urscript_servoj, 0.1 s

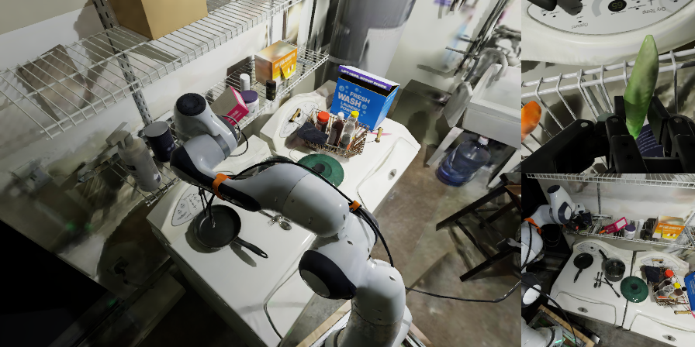R joints 6 19 8 -73 -10 116 16, 746 135 363, 42 -1 -91, 0 100 0, 21. Camera 92 306 1056, 51 -36 -78, -58 -81 0
servoj([0.1059, 0.3334, 0.1336, -1.2674, -0.1687, 2.0208, 0.2868])
rq_move(190)

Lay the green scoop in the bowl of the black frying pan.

servoj([0.1039, 0.3431, 0.1370, -1.2412, -0.1614, 2.0048, 0.2703])
rq_move(255)
